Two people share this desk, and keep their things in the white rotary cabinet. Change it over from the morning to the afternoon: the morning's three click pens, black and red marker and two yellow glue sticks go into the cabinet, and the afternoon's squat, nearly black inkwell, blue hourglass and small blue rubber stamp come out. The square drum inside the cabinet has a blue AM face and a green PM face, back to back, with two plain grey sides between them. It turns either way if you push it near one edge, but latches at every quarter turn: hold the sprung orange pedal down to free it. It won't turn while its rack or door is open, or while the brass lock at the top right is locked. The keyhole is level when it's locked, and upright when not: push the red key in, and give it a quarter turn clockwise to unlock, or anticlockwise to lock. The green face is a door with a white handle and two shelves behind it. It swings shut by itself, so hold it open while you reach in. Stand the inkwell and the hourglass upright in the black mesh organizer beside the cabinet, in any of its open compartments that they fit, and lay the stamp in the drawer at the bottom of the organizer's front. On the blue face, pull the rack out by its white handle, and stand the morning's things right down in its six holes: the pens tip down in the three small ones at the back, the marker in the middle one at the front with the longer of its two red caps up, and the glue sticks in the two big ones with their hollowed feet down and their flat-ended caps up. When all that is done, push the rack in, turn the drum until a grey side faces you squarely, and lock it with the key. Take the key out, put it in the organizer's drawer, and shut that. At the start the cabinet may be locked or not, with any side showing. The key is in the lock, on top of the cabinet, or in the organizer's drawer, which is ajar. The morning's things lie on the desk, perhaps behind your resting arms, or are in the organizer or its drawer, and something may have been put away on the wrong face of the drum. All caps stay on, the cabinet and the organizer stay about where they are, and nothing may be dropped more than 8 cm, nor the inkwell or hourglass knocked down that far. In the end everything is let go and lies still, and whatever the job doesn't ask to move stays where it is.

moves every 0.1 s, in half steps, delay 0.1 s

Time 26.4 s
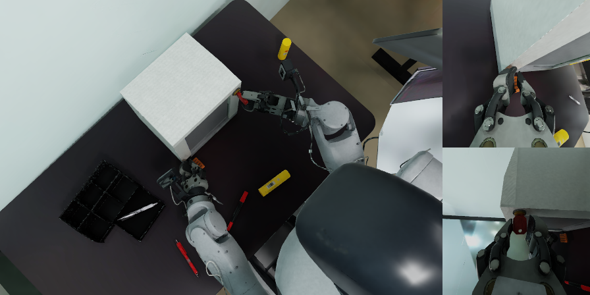C578 R509762340404502528502600501029e599777252 L470813303475547585572450548000e530775185

R497496497
R497494497
R497494497
R497494497
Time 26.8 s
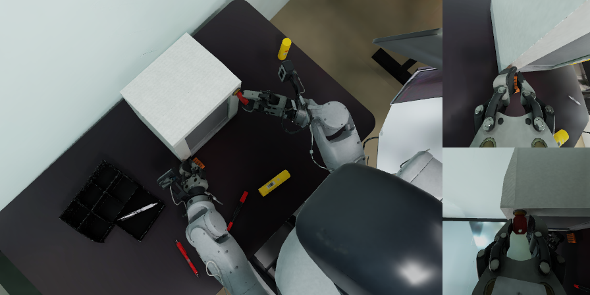C578 R509762340404499528498600498029e601777252 L470813303475547585572450549000e530775185

R497494497
R497494497
R497494497
R497494497
R497496497
R497496497
R497496497
R497496497
R497496497500500503514
R497496497500500503513
R499498499500500500511
R504510504
R504512504
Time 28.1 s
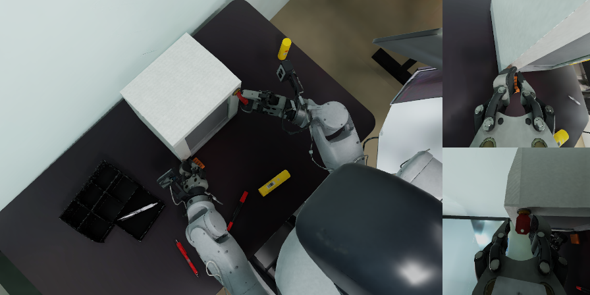C578 R508760339404496526496600499041e602777252 L470813303475547585572450549000e530775185

R504512504
R504512504
R523514481503502492500 L500516500
R544516459507504487500 L500532500
R541518461503504489500 L500530500
R518530478506506480500e561494489 L499520501
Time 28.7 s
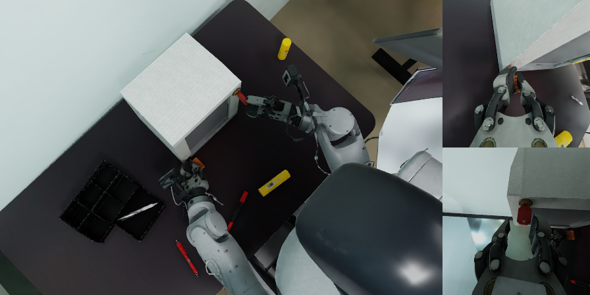C578 R511759335404498527499600503041e605776249 L470816303475547585572450548000e530775185

R502538487514508471500e562498507 L497516503
R495544486518508464500 L496520501
R492542491519510465500 L497524500
R490538493521510469500 L499518499
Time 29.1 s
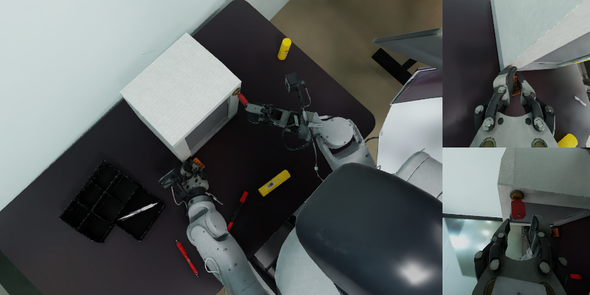C578 R512764332406511532515598511041e614775248 L470820304475546585572450548000e529775186

R490538493521508469500 L499510496
R490538493522508468500e521502513 L499506496
R492536494525510471500 L500506497
R490534493526510472500 L500506497
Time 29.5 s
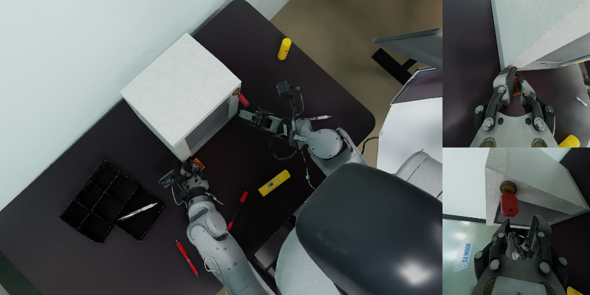C578 R509771330413525542539588527041e617775249 L470821304475546585572449548000e529775186

R490538493525508471500 L499506496
R490538493526508472500 L499506496
R492532497529508475500 L500506497
R490534495529508475500 L500506497
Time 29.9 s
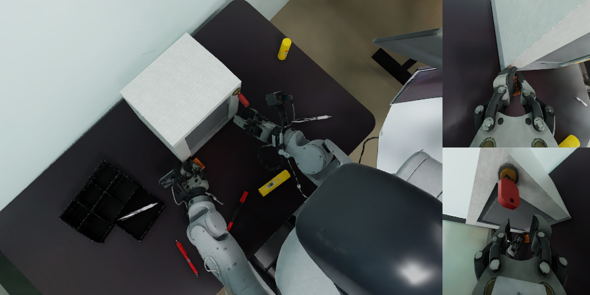C578 R506776329421531553555573541041e619776252 L470821304475546585572449548000e529775186

R490534495529508475500 L499506496
R490534495530508477500 L499506496
R492532497532508478500 L499506496
R492534497533508480500 L500506497
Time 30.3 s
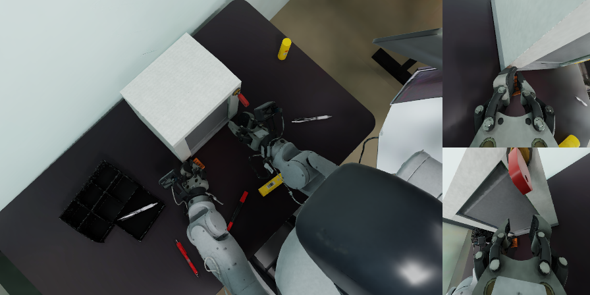C578 R504780328429529563568553551041e618776254 L470821304475546585572449548000e529775186

R492532497533506480500 L500506497
R493532496533506480500 L499506496e490500493
R492530497534506481500 L499506496e490500493
R490532495534504484500 L500506497
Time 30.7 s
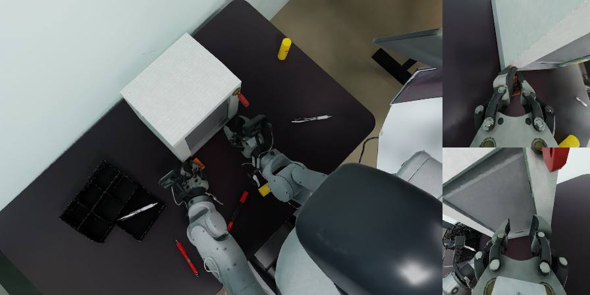C578 R501785327435521572575530559041e617777256 L470821304475546585572449548000e528775185

R492530497534504484500 L499506499
R492530500534504484500 L499506499
R490526501533504485500
R496520504519504491500e486500491
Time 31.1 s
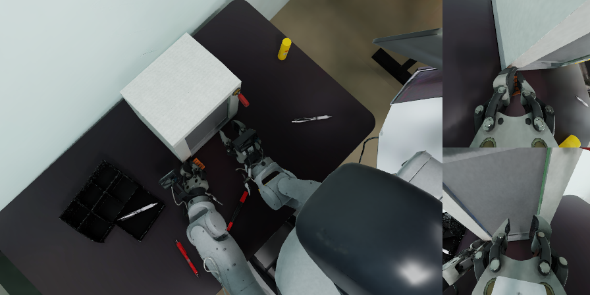C578 R498789326437509577578508562041e614778257 L470821304475546585572450548000e528775185

R495512510507502496500e485498487
R498506516
R498508516503504497500
R495504515506502497500
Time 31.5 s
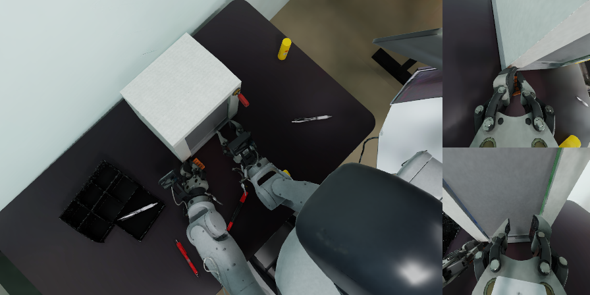C578 R496791327438506578578503562041e611778257 L470821304475546585572450548000e528775185

R495504515506502497500
R497504514506504497500
R500504511
R503504509
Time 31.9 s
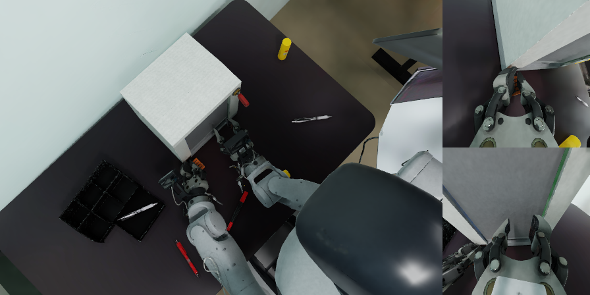C578 R494791329438505578578501562041e609779259 L470821304475546585572450548000e528775185

R507504507
R508504506
R508504506
R508504506
R508504506
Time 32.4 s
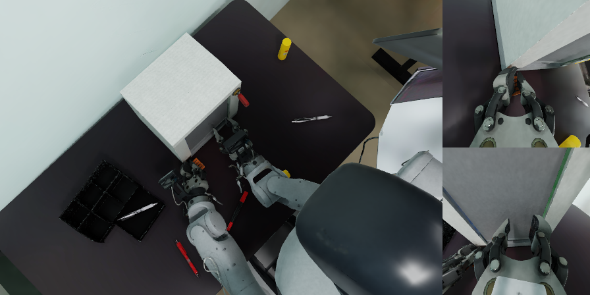C578 R494791329438505578578501562041e608779259 L470821304475546585572450548000e528775185

R506504503
R503504500
R503504500
hold
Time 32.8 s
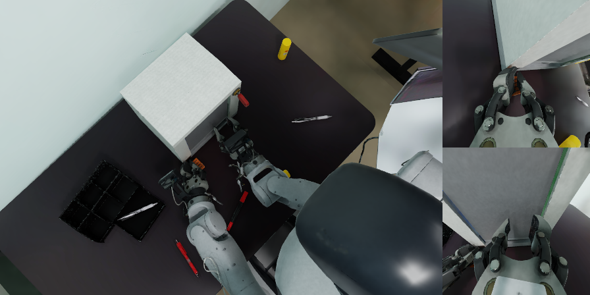C578 R494791330439505579579500561041e608779259 L470821304475546585572450548000e528775185

hold
hold
hold
R500500500500500500460
R500500500500500500460
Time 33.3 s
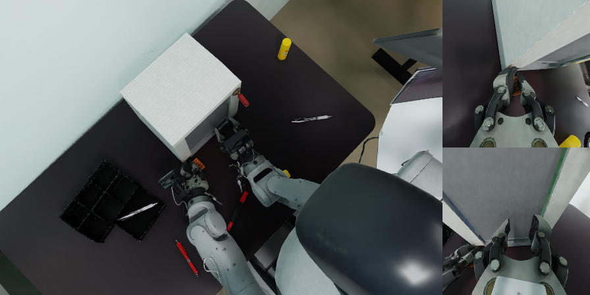C578 R495791330439505579579500561035e609779258 L470821304475546585572450548000e528775185

R500500500500500500471
R500500500500500500491
hold
hold
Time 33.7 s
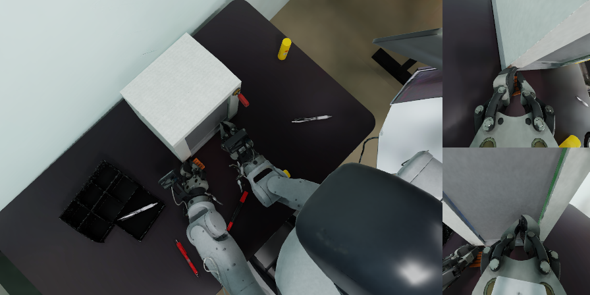C578 R495791330439505579579500561000e609779258 L470821304475546585572450548000e528775185

hold
R493500513500502500500
R482500525500506500500
R482496533499508501500
R486494535499508501500
R498496538500508500500
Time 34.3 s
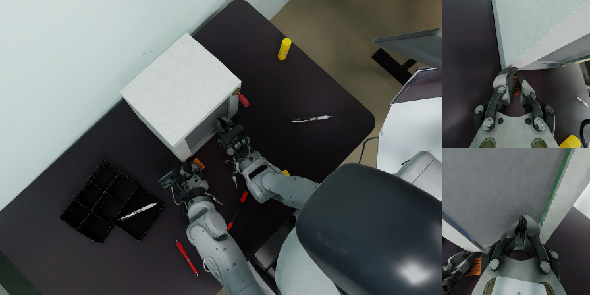C578 R493792333441505581581500559000e605779260 L470821304475546585572450548000e528775185

R498496538500506500500
R498496535500506500500e476498501
R498496535499508501500e475498499
R490496490499494501500 L501484499
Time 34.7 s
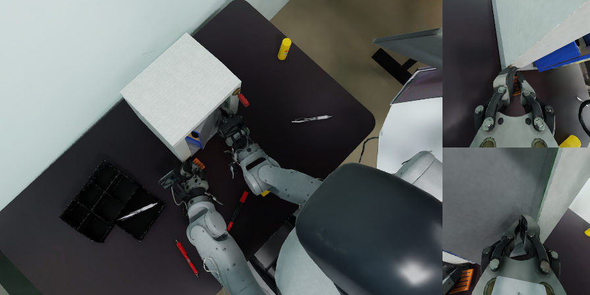C578 R494792341447505585585499553000e601779261 L470821304475546585572450548000e528775185

R482494446501480501500 L500466497497500500500
R482498432500476500500 L500458497
R483500433500476500500 L497460491497504508500
R485500432500476500500 L498466483493506513500
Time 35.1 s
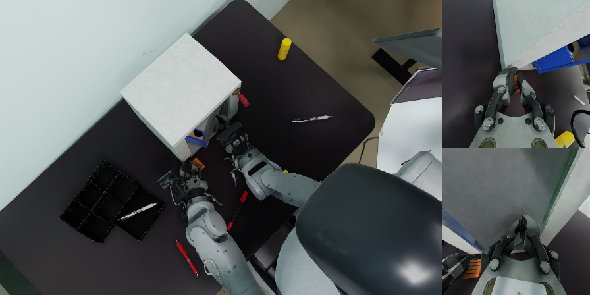C578 R491791335440505580580500560000e603779260 L469818303475549584571450550000e528775184

R486502433500478500500 L496470482491506511500
R486512436500480500500 L496472476490508512500
R486522433500478497500 L494472467487510518500
R489522445499482496500 L494478473488508517500
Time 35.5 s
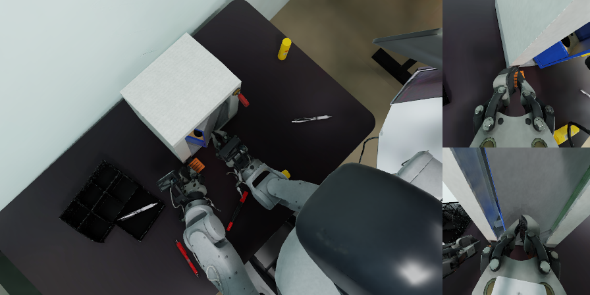C578 R488792322428505570570501572000e609779259 L468814298475553581577460550000e527775180

R487536457494488494500 L495476474488510517500
R480552461493490493500 L495476466484512518500
R482544470495492491500 L495476474488508514500
R471526492492494488500 L496476473490510515500
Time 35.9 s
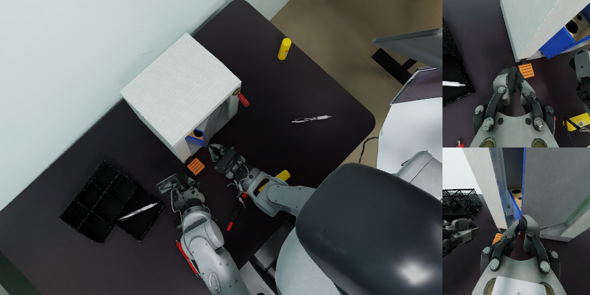C578 R485800313422510562562500578000e610778258 L466811290473560576584476549000e524774174

R457520507489496486500 L495474463484512521500
R456504523493498493500 L491472456481514524500
R461496534 L493470457480514522500
R495496538499504499500 L496478476488508514500
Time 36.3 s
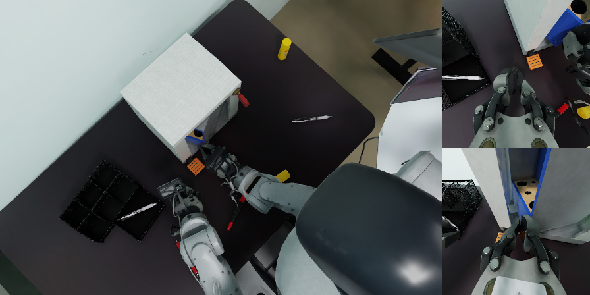C578 R478805313421520558560500580000e605779260 L464808281470566569590496543000e519773168

R526496536499506499500 L503484497500504506500
R548494542501514501500 L507492504
R555496544503518500500 L504492504
R550498541501520499500 L503492506
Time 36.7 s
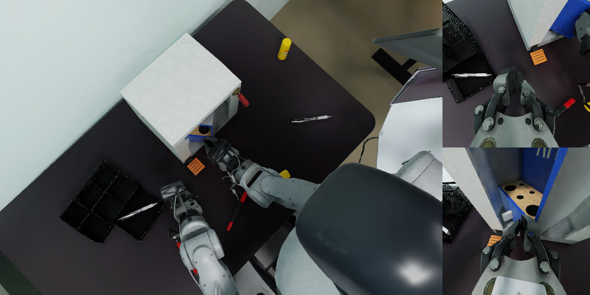C578 R482805319425521562564500577000e605779261 L464806278469568567591501542000e518772166

R547500541500524500500 L503492506
R543500548500526500500 L503492506
R536498546500524500500 L503492506
R520498530500516500500 L504492504
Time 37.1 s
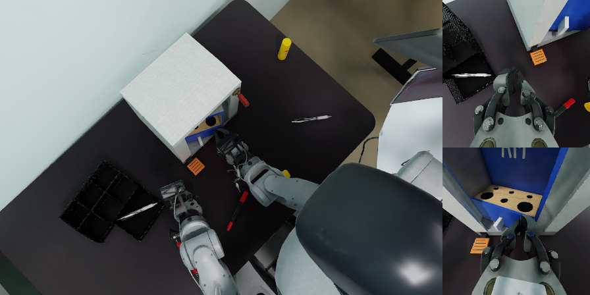C578 R491805327436521574575500566000e606779258 L464806279469567567591501542000e518772166

R512498527500512500500 L503492503
R511498529501512501500 L503494503
R510496531501512501500 L503496503
R506496521500510500500 L501496501
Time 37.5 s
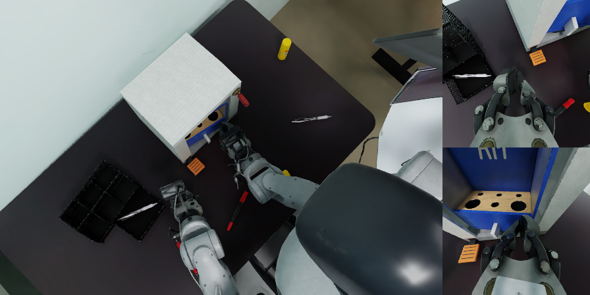C578 R495805333443521580581500558000e604778258 L464806279469567567591501541000e518772166

R504494518500506500500 L501496501
R502496517500506500500 L501496501
R502496520 L501496501
R500496514 L501496501
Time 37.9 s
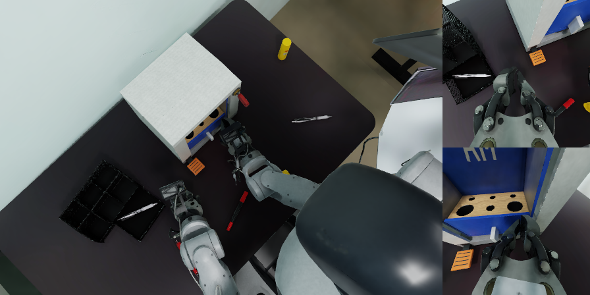C578 R496805336447521582584499554000e603778258 L464806279469567567591501541000e518772166

R500496511500504503500
R501498513
R500498514
R500496511
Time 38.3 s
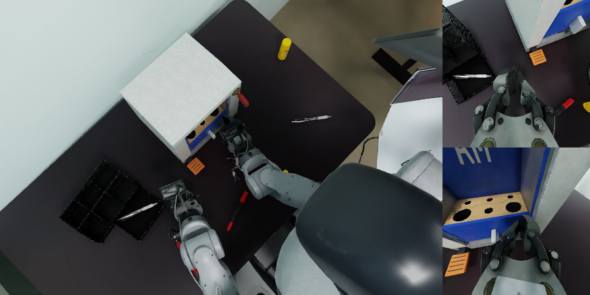C578 R496805337449521583585500553000e602778258 L464805279469567568591501541000e518772166

R500496511
R500496511
R500496511
R500496511
R500496511
R500496511
R500496511
R500496511
R500496511
R500496511
R500496511
R500496511
R519496488499502499535 L499506479489498494536
R539498466499500499535 L498512455478496488536
R538502459499498499527 L493506460483496491527
R514508465489490491508 L491506453480494491508
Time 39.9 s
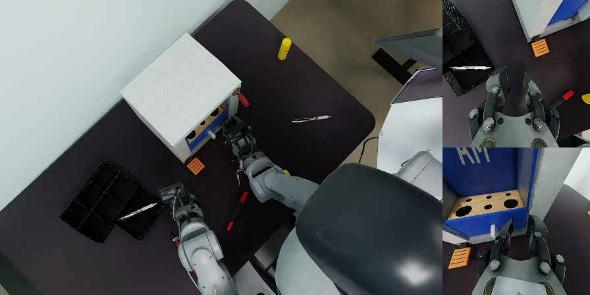C578 R501804334449522583585500552030e605778256 L465807274472575561591500542031e517772166

R494504473482484487500 L495514439472494485500
R484498477479482487500e508502506 L492510436471494484500
R481500477478482485500e500502508 L489510436471492486500
R479500478476482487500 L489510436471492486500
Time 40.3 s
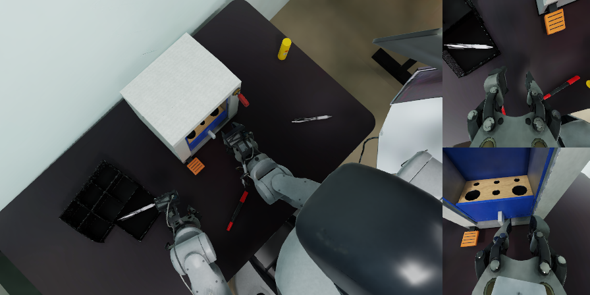C578 R500807328444538573579500561034e609778256 L465811261480588543589498546035e512771165

R476496481478480488500 L492512436471494486500e387462456
R478496482479480487500 L490514435469494485500e318418427
R478496485478482485500 L485518423465498489500
R476496487479482487500 L485516426465498489500
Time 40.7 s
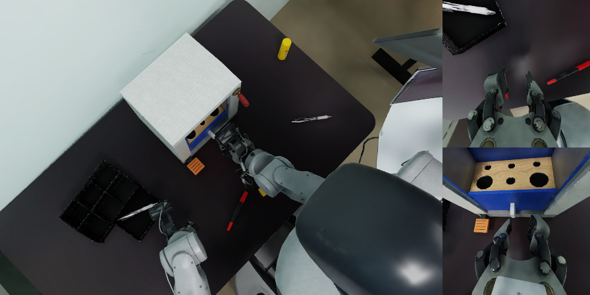C578 R496809322440557556570504571034e607779259 L466813248490597523586497551035e492763159

R476494489482484490500 L491516432469496488500e394412487
R483494497490492493500 L484508454480498494500
R484496507497496497500 L487508463483498497500
R484504509 L494508464482498492500
